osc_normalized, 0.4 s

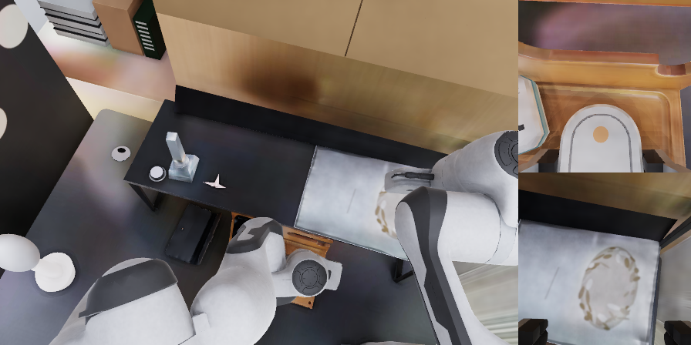R 330 -313 433, 23 -1 -97, -2 -100 0, 78. L 247 -99 94, 32 -3 -95, -15 -99 -2, 49. Camera 8 6 1133, 43 2 -90, 8 -100 1

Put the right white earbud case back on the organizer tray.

[0.000, 0.000, 0.000, 0.000, 0.000, 0.000, -1.00, -0.002, 0.000, 0.003, -0.002, 0.009, -0.004, -0.13]
